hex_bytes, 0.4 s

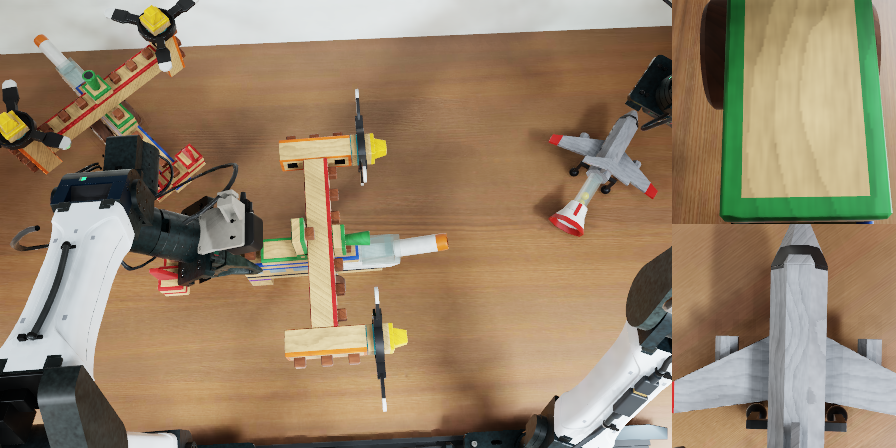R 452 679 441, 21 90 38, 83 5 -56, 52. L -120 711 231, 71 70 4, 6 -1 -100, 32. Camera 893, -1 93 36, 100 1 0

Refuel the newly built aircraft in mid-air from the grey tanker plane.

70D80FB4679867B7F275A800800800800800800FFF
